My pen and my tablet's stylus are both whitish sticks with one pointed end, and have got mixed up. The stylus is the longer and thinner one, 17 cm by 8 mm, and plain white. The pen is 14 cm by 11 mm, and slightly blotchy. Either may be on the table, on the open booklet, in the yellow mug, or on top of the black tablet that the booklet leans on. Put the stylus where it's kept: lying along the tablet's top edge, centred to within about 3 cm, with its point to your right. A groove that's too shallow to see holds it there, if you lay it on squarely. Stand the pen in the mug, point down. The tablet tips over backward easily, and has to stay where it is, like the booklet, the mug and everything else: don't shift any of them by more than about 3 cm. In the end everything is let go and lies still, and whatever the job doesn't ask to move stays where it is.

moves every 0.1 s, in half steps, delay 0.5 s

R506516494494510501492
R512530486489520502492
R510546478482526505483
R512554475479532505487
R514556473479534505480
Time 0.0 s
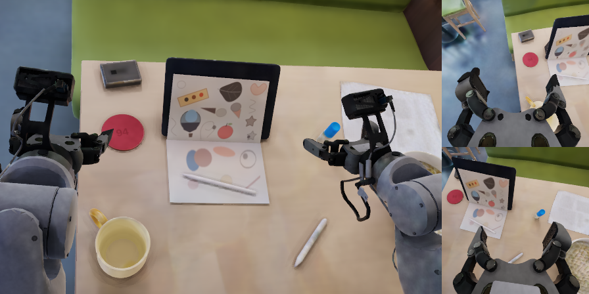C559 R590661354475559577595498533121e623656236 L472657339499558582600499501121e481652215

R511556473481532507487
R512556475481532507481
R514556473478532507487
R512556475478532507481
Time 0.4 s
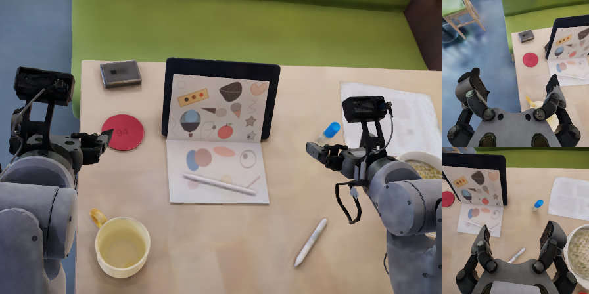C559 R594668352487565575599501517106e618656234 L472657339499558582600499501121e481652215

R513552477479534505487
R514554476479534505480
R513552477481534507486
R516554477481534507481e452496511
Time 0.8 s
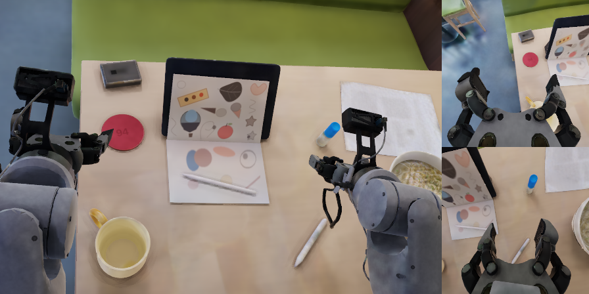C559 R598679347502575566600505491082e611656233 L472657339499558582600499501121e481652215

R514554476479534505487e451494515
R510548471482530505483
R507538471488522504489
R507530471491518503494
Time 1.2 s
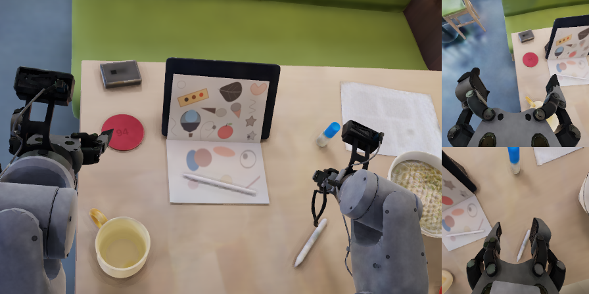C559 R601688342513583554595505469061e604656234 L472657339499558582600499501121e481652215

R503520481493510503500
R500510490e498500499 Le500500500
R500506486e495498489
R500506478
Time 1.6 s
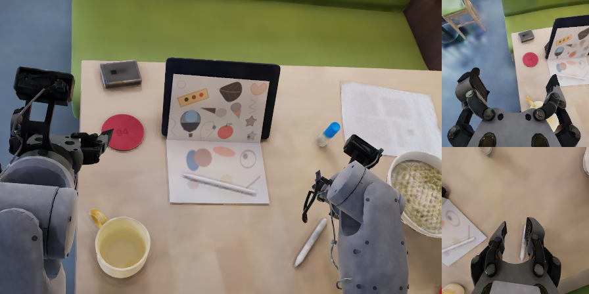C559 R605699336522590538584502446036e596656236 L472657339499558582600499501121e481652215

R500504486e505500489 Le500500500
R499504487497502501500
R502504487
R500502490e506500492 Le500500500
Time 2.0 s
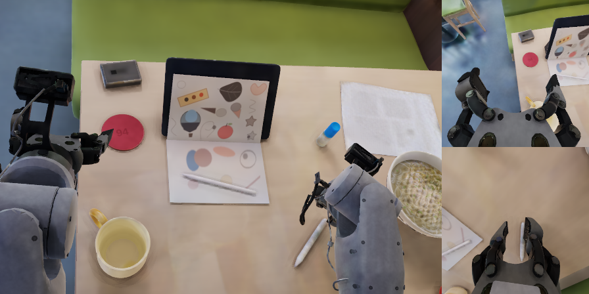C559 R606702333523591533580501441033e594655235 L472657339499558582600499501121e481652215

R500502490
R501504488
R500504490e502498489 Le500500500
R500502490e493496488
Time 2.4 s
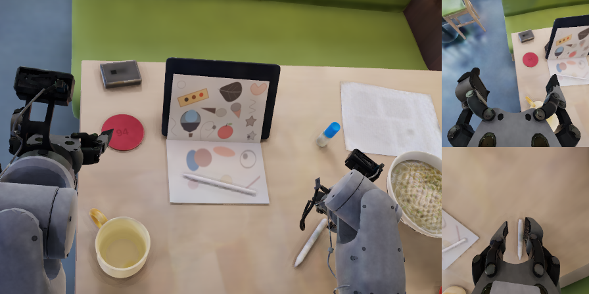C559 R606703330524592532580501440033e595655233 L472657339499558582600499501121e481652215

R500502490
R501502491
R501502496
hold
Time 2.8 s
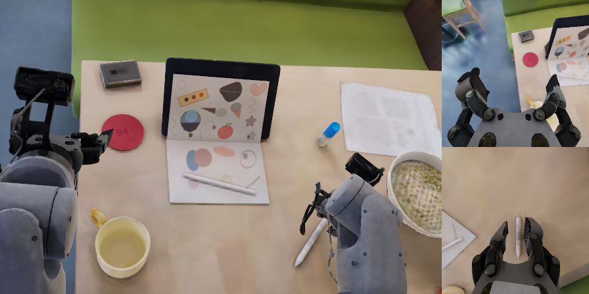C559 R606704328524592532580500440033e595655231 L472657339499558582600499501121e481652215

hold
hold
R498506496
R498512496
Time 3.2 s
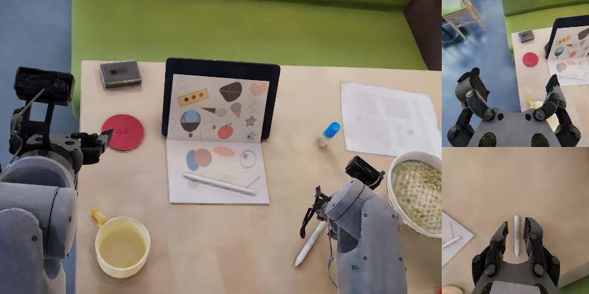C559 R606704327524592532580500440033e595654230 L472657339499558582600499501121e481652215

R496514495
R497514493499502502500
R497514493
R499514494
R497514493
R497514493
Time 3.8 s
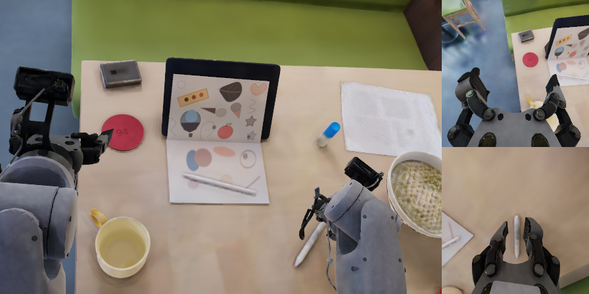C559 R606705327524592532580501440033e594654229 L472657339499558582600499501121e481652215

R497514493
R498512496
R498510499
R500508500
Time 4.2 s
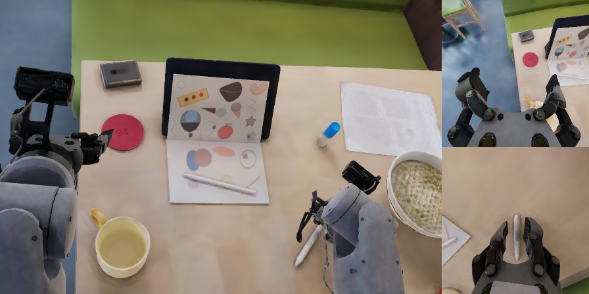C559 R606707326523592532580501439033e594654228 L472657339499558582600499501121e481652215

R501508498
R501510498
R500500500
R500500500500500500500
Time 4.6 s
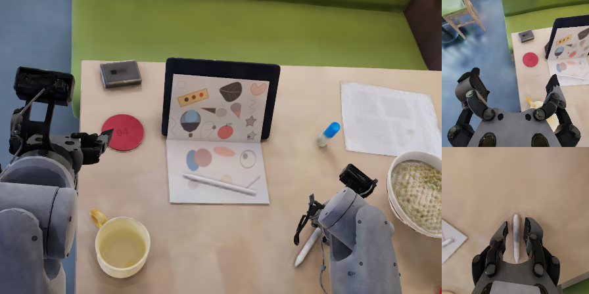C559 R605710325523592532580501440033e594654227 L472657339499558582600499501121e481652215

hold
hold
hold
hold
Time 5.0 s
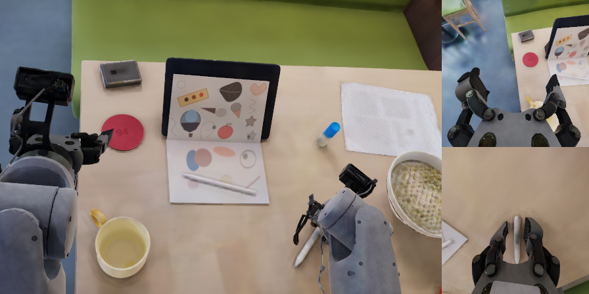C559 R605710326523592533580501439033e594654227 L472657339499558582600499501121e481652215

R500502500500500500468
R500502500500500500468
R501502498500500500481
hold
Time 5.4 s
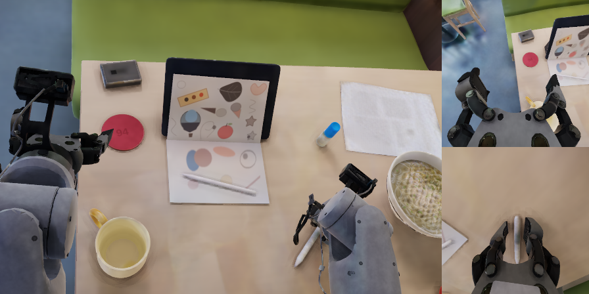C559 R605710326523592533580501439033e594654227 L472657339499558582600499501121e481652215

hold
hold
hold
hold
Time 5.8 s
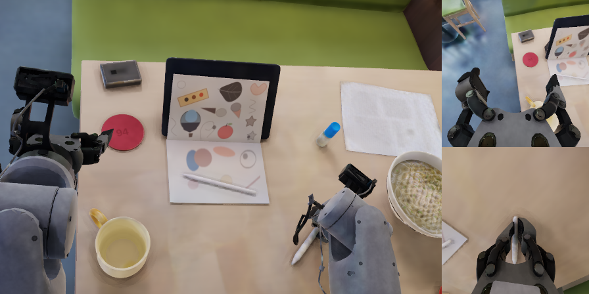C559 R605710326523592533580502439005e594654227 L472657339499558582600499501121e481652215

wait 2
R495470514505492503496
R493440529509482504496
R468428534517474507496
R442432528520470509496
R433448517519472508496
R435458514517474507496e522500486
R447470507513478506496e524502492
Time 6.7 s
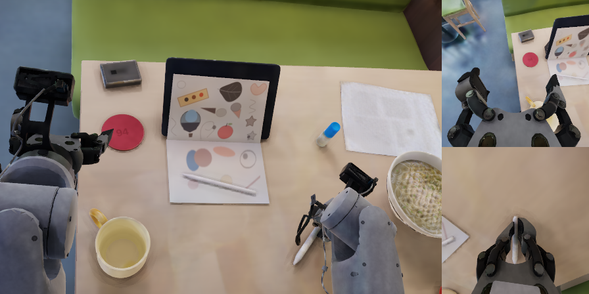C559 R605707327520591535582503443005e595654227 L472657339499558582600499501121e481652215

R448468509512478503496
R440464510514476505496
R446468509513478506496
R448470506513478506496
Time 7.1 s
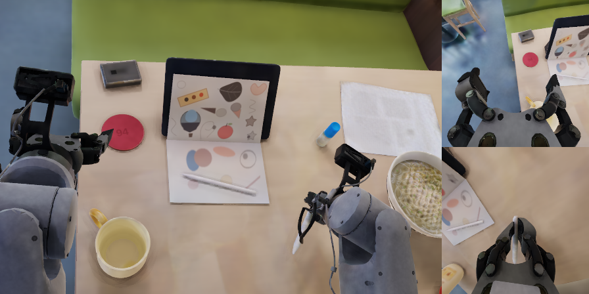C559 R596696332509587548590513459005e597654225 L472657339499558582600499501121e481652215

R441466506517476507496
R452472504513480506496
R451474498511478505496
R440466500515474506496
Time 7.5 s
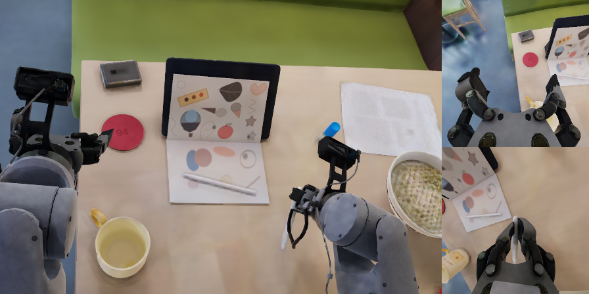C559 R582689333495582557595521478005e601654223 L472657339499558582600499501121e481652215

R452474499513480506496
R453476497513480506496
R441472494517474507496
R457478495511480505496
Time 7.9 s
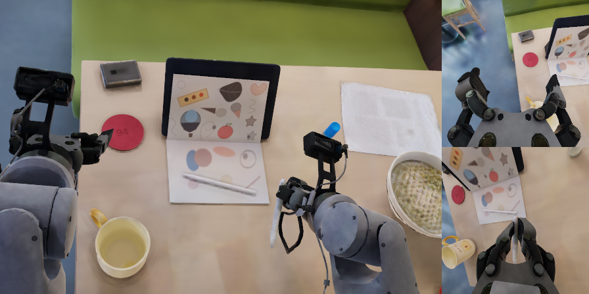C559 R572684334482576562596527495005e603654222 L472657339499558582600499501121e481652215

R460480492511480505496
R441472491517472507496
R460482492511482505496
R460482492511482505496
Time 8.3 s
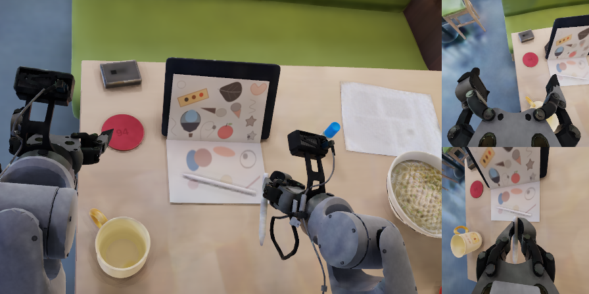C559 R563680334470570565595530511005e605654221 L472657339499558582600499501121e481652215

R443474488516472508496
R432472486519468508496
R434472487519468508496
R431472485520468509496
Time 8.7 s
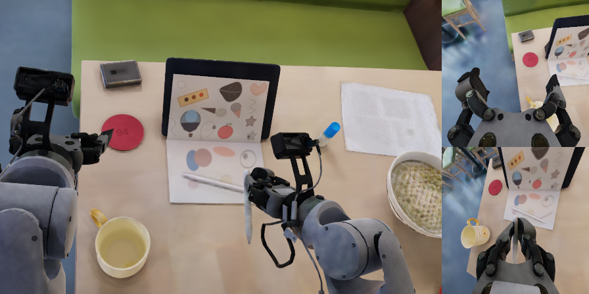C559 R552675332455561565589533530005e608654220 L472657339499558582600499501121e481652215

R435474485520468509496
R434476480519468508496
R437476479519468508496
R433476474519468508496
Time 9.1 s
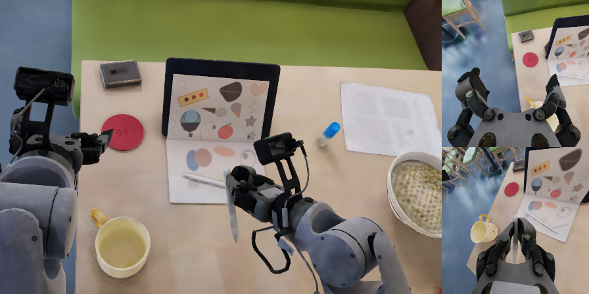C559 R540670329439551561579533552005e611654222 L472657339499558582600499501121e481652215

R435478475519468508496
R434478470520468509496
R436480469520468509496
R462490481512480503496
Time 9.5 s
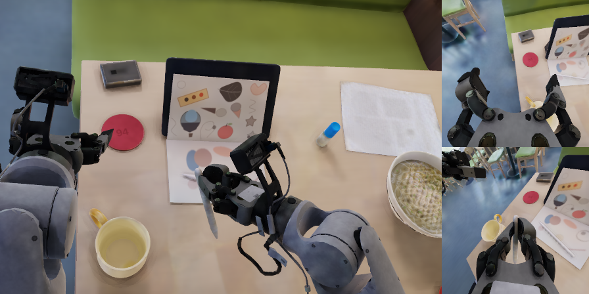C559 R526665325423538551562529573005e614655227 L472657339499558582600499501121e481652215

R464488483512482503496
R446482469516474508496
R461488479511480505496
R462490481512480503496
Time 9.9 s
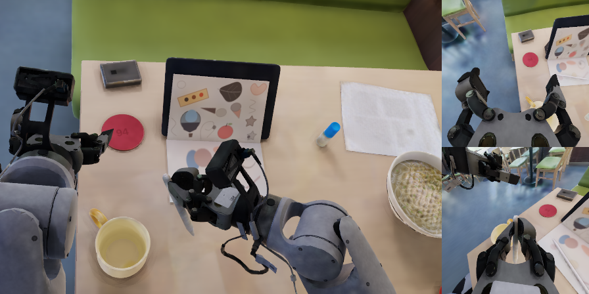C559 R512661319410526536542521588005e614656233 L472657339499558582600499501121e481652215

R446484469517474507496
R460488478511482505496
R463492480508484506496
R458494476511482505496
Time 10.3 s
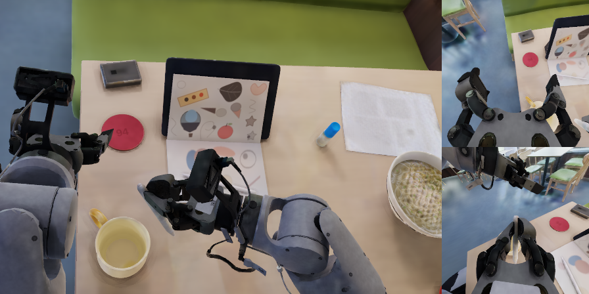C559 R505659314405520525528515595005e614657238 L472657339499558582600499501121e481652215

R458496476511484505496e495496540
R471494485507490504496e503496536
R481508489504494501496
R482510490
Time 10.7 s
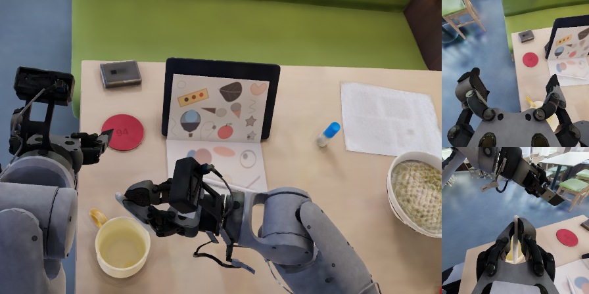C559 R497657310402516513514508599005e612657244 L472657339499558582600499501121e481652215

R482510490
R484502492
R486502493e502498516
R486502493502498501496e503498517
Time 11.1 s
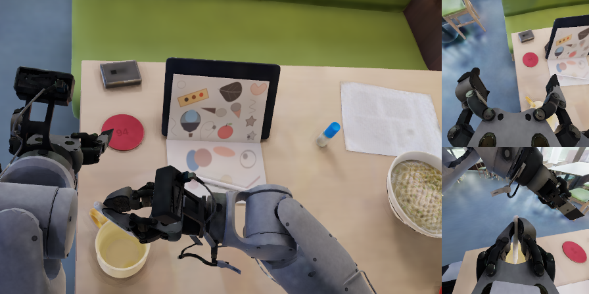C559 R489657305401511503503502600005e611656250 L472657339499558582600499501121e481652215

R488506492
R487506494
R491500496
R496496499
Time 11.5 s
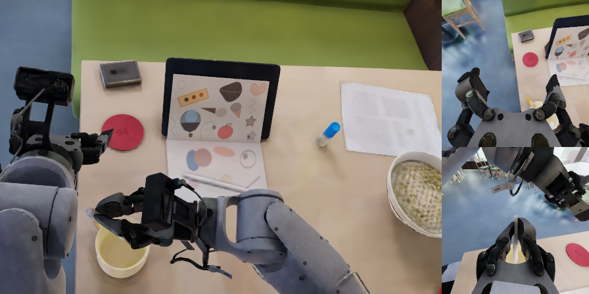C559 R486659303401511503503502600005e610656251 L472657339499558582600499501121e481652215

R497494501
R497496501
R497496501
R497496501
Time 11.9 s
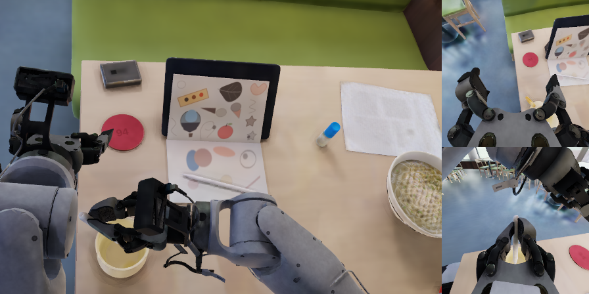C559 R485661302401511502502502600005e610656252 L472657339499558582600499501121e481652215

R498496499
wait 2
R500524500
R503550499
R506568499
R508562498
R507544500
R510536500
R510532500
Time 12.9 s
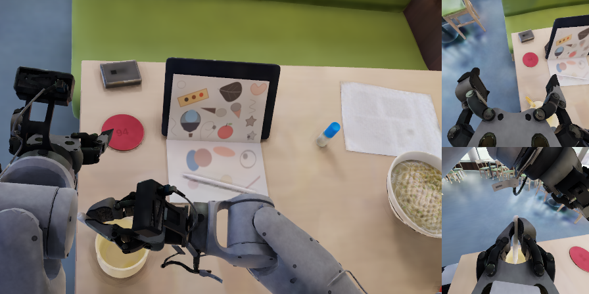C559 R484661302401510502502501600005e610656252 L472657339499558582600499501121e481652215

R510530500
R507520500
R507516500
R507516500
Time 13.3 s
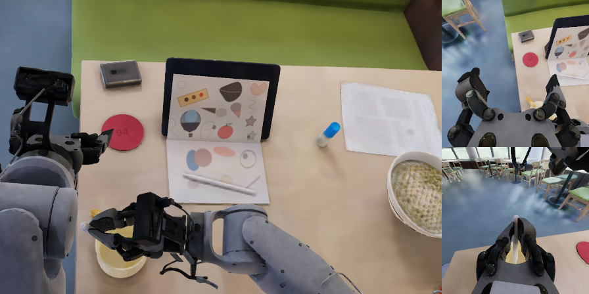C559 R485672302401511502502501600005e610656253 L472657339499558582600499501121e481652215

R507518500e509498511
R507518500e509498511
R507520500
R506516502
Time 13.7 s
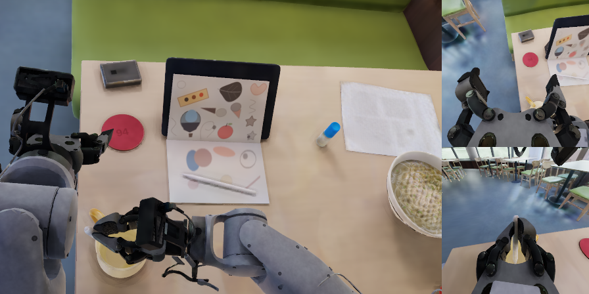C559 R486677302401511502502501600005e611656253 L472657339499558582600499501121e481652215

R504508501501498498530
R503504502501498498530
R502502501500500500522
R503504499500500500505
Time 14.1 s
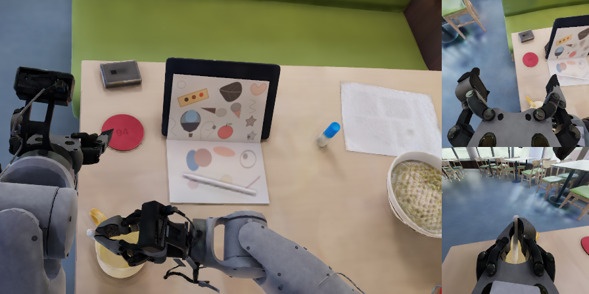C559 R487679302401510502502501600005e612656254 L472657339499558582600499501121e481652215

R503504499
R503504499
hold
hold
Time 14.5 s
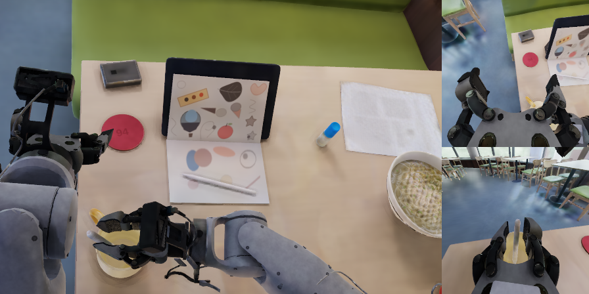C559 R487681302401511501501501600032e612656255 L472657339499558582600499501121e481652215

hold
hold
hold
R524480500
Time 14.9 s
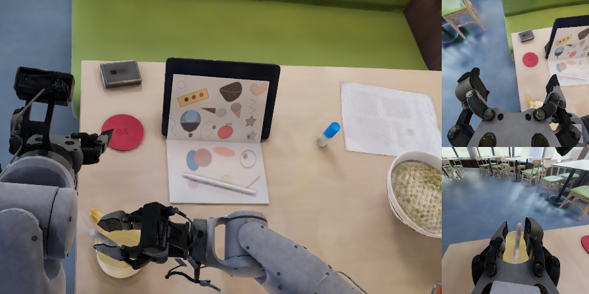C559 R488681302401511501501501600034e613656255 L472657339499558582600499501121e481652215

R549458499
R573444506501502498500
R588442506501502496500
R575474524501502481500
R556506543501504467500
R540516551503506463500
R535516552502506465500e511488544
R532518553500504464500e505486549
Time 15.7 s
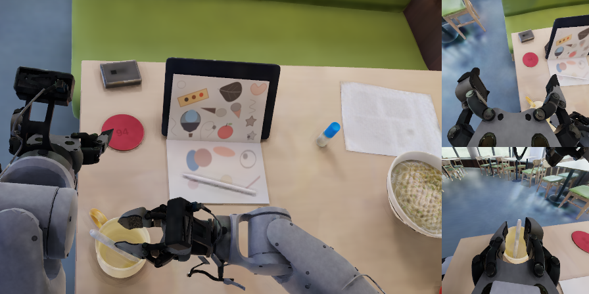C559 R498673302401512501501501600034e621655253 L472657339499558582600499501121e481652215

R532520553501504462500
R530518552500504464500
R527518550499504466500
R527518552499504466496
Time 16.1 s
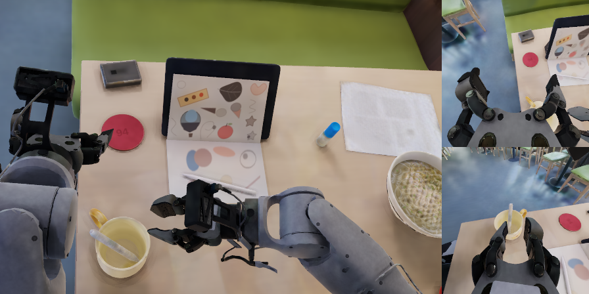C559 R510675309406535504504502600034e628653255 L472657339499558582600499501121e481652215

R527518550499504466500
R526518551497504464500
R526518551497504464500
R525516553497504464500
